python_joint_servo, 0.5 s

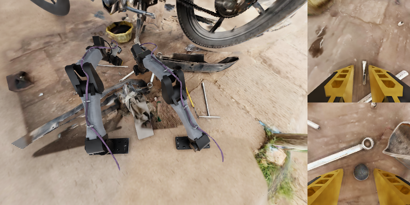R joints 31 158 144 -51 3 8, 531 72 14, 38 17 -91, 39 -92 -1, 61. L joints 8 162 142 -39 25 36, 639 255 13, 51 -35 -78, -58 -82 -1, 28. Camera 60 3 589, 33 -3 -94, -4 -100 2
right.servo_j([0.545, 2.759, 2.509, -0.894, 0.055, 0.136])
right.gripper.move(0.061)
left.servo_j([0.134, 2.825, 2.477, -0.683, 0.432, 0.632])
left.gripper.move(0.028)

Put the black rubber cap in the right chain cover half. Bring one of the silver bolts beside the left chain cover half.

right.servo_j([0.539, 2.756, 2.499, -0.893, 0.051, 0.130])
right.gripper.move(0.060)
left.servo_j([0.127, 2.847, 2.508, -0.710, 0.447, 0.627])
